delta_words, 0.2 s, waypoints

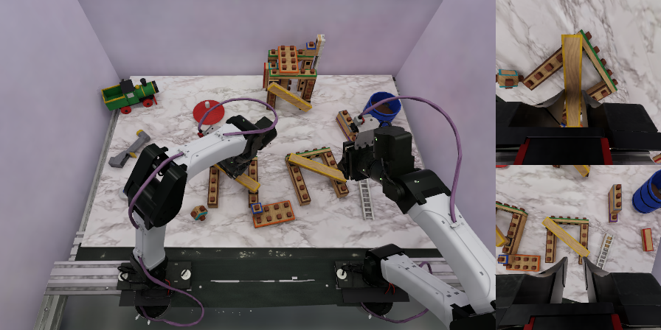R 275 672 376, -22 65 73, 96 0 28, 32. L -44 774 403, -36 89 28, 60 -1 80, 31. Camera 848, 0 88 48, 100 0 0

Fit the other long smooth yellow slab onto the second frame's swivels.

R right 0 open 1 L left 3 down 6 near 4 tipnear 1 tipleft 1 close 31
